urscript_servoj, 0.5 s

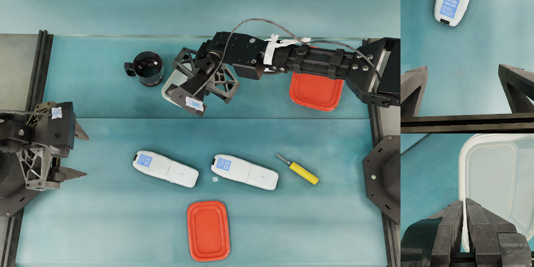R joints -24 33 -9 3 54 -86, 210 17 36, 3 19 -98, 50 85 18, 1. L joints 2 -44 56 0 50 0, 10 240 157, 2 -46 -89, -100 -4 0, 66. Camera -144 7 835, 29 1 -96, 2 -100 0
servoj([-0.4223, 0.5810, -0.1498, 0.0594, 0.9501, -1.5007]) # right
rq_move(251) # right
servoj([0.0308, -0.7644, 0.9847, 0.0079, 0.8687, -0.0085]) # left
rq_move(3) # left

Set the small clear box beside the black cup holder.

servoj([-0.4199, 0.5853, -0.1409, 0.0565, 0.9253, -1.5050]) # right
rq_move(255) # right
rq_move(2) # left
